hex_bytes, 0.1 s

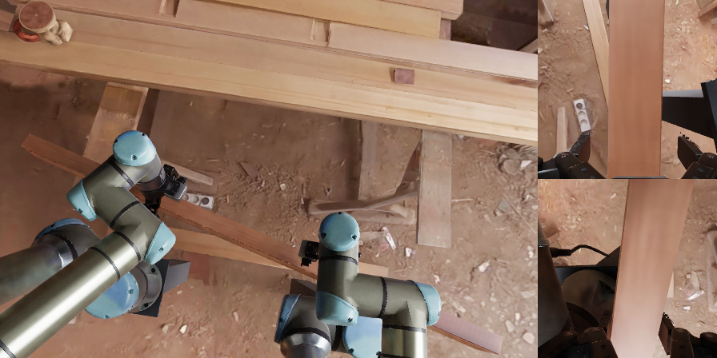R 252 957 -67, 22 92 -31, 29 24 93, 49. L -213 1020 127, 2 97 -24, -40 -21 -89, 88. Camera 1863, 8 98 19, 100 -8 0

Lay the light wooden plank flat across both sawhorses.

800800800800800800EC681A7FD7FE7FB7FD7FA000
